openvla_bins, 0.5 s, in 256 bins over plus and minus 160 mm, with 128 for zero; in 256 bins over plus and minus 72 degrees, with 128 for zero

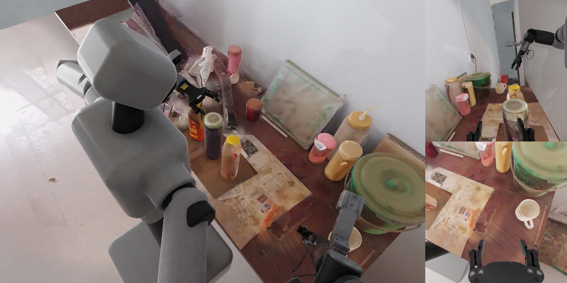R 274 248 704, 25 9 96, 86 44 -26, 70. L -11 -130 980, 73 59 -34, -68 65 -33, 70. Camera 937, 0 -59 -81

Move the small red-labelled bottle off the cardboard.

128 128 128 128 128 128 255 97 140 162 132 119 137 255
